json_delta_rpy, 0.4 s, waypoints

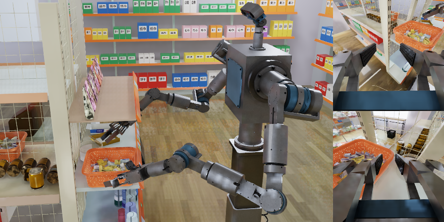R 653 -223 130, 73 46 -50, 54 -84 1, 34. L 602 212 148, 61 -61 -50, -71 -71 0, 63. Base. Camera 524 1461 886, -10 -93 -34, -99 10 0

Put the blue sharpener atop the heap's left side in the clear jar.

{"right": {"position": {"x": -63.5, "y": 131.1, "z": -2.1}, "rotation": {"roll": -0.6, "pitch": 1.9, "yaw": 11.1}, "grip": 0.37}, "left": {"position": {"x": 0.1, "y": -0.3, "z": 0.0}, "rotation": {"roll": 0.1, "pitch": 0.0, "yaw": 0.0}, "grip": 0.66}}
